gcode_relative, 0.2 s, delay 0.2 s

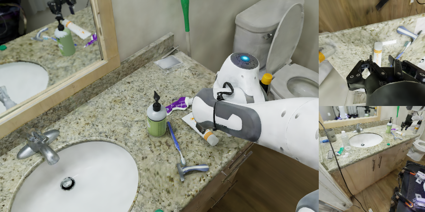R 601 336 71, 9 13 -99, -78 62 1, 64. Camera 8 336 879, 60 18 -78, 30 -95 1

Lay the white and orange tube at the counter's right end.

G91 G1 X1.2 Y1.6 Z-10.3 A-0.1 B-0.2 C-0.2 S63.5
